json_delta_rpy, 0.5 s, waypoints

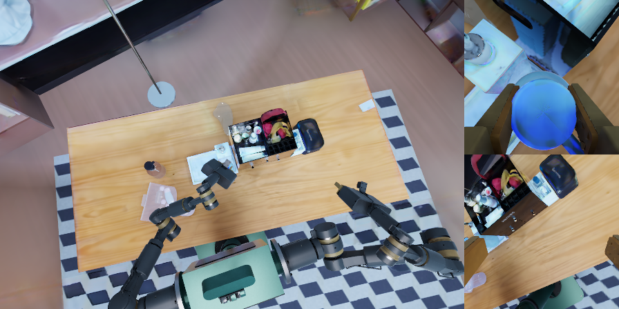R 182 -501 489, 58 -1 -82, -52 -77 -36, 72. L 445 -122 216, 33 -46 -83, -81 -59 0, 29. Camera 227 -75 1475, 21 -7 -98, -31 -95 0

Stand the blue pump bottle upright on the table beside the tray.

{"right": {"position": {"x": 0.0, "y": 0.0, "z": 0.1}}, "left": {"position": {"x": -36.6, "y": 14.3, "z": 28.6}, "rotation": {"roll": -0.5, "pitch": 0.1, "yaw": 0.0}, "grip": 0.29}}
